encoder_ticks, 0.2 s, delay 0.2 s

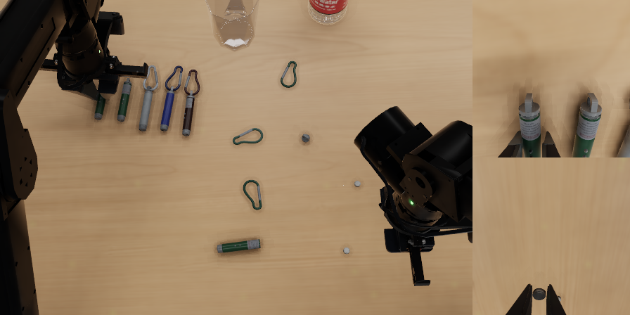R joints 36 81 53 -60 2 125, 188 -176 63, 0 0 -100, -100 0 0, 8. L joints -7 132 110 -71 0 0, 423 249 15, -9 1 -100, -13 -99 0, 12. Camera 0 2 864, 35 4 -94, -2 -100 -5
2455,2966,2655,1365,2076,3465,8,1971,3549,3300,1243,2045,2047,12

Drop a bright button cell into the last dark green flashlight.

2454,2966,2655,1364,2076,3465,0,1972,3547,3301,1240,2043,2049,26
